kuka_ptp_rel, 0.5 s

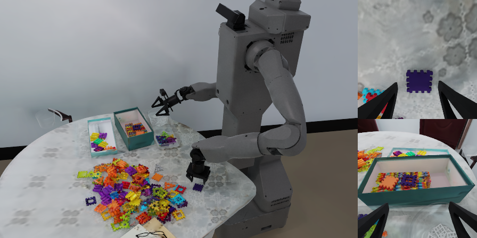R joints 30 -3 -2 125 -4 -27 -1, 449 -246 141, 93 -2 -37, -2 -100 0, 89. L joints 46 69 -84 -109 -20 3 62, 398 302 37, -7 -8 -99, -77 64 0, 61. Camera 942 1492 1309, -29 -77 -56, -94 35 0

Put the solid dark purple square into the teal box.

L: PTP_REL {A1 -0.03, A2 -0.58, A3 -0.29, A4 1.89, A5 -0.47, A6 -2.03, A7 -0.04}
L: GRIP(62.0)
